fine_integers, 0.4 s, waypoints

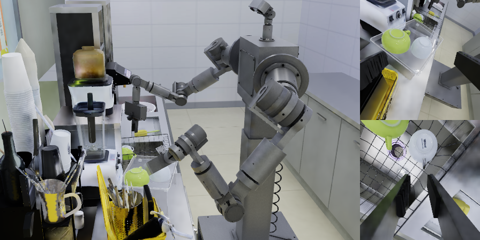R 567 -489 328, 8 8 -99, 60 -80 -1, 23. L 442 371 526, 11 -84 -52, -89 -31 32, 95. Camera 507 1716 1192, -9 -93 -34, -100 10 0
56743,-48934,32783,-29353,-9711,-1584,2266,44152,37126,52593,19189,-11222,7564,9498

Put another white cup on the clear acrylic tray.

58768,-48617,25394,-29023,-10378,-1076,2238,44156,37129,52595,19185,-11221,7554,9578
